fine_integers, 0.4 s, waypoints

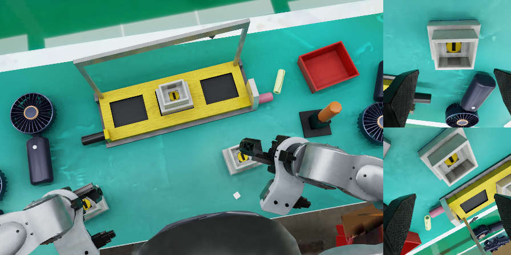R 192 -129 101, 34 24 -91, 34 87 36, 75. L 157 211 83, 17 6 -98, -28 96 1, 74. Camera 98 16 731, 24 -4 -97, -17 -99 0
19236,-12892,10117,5746,27584,4519,7521,15655,21055,8337,-4132,29330,469,7419

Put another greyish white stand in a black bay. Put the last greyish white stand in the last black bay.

18459,-10969,7912,-1608,27295,948,7476,15174,20900,8136,-4093,29506,432,7510
